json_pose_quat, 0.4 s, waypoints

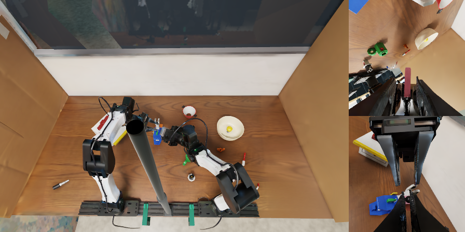R 350 26 216, 57 77 -28, 74 -34 57, 9. L 379 71 205, 2 -84 -55, 75 -35 56, 25. Camera -91 -44 1017, 55 2 -83, 1 -100 -1
{"right": {"position": [0.350, 0.026, 0.216], "rotation": [0.089, -0.564, -0.565, -0.595], "gripper": 0.009}, "left": {"position": [0.379, 0.071, 0.205], "rotation": [0.437, 0.800, 0.366, -0.188], "gripper": 0.025}}

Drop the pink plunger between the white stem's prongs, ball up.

{"right": {"rotation": [0.090, -0.564, -0.569, -0.592], "gripper": 0.000}, "left": {"position": [0.377, 0.083, 0.217], "rotation": [0.445, 0.799, 0.358, -0.189], "gripper": 0.026}}
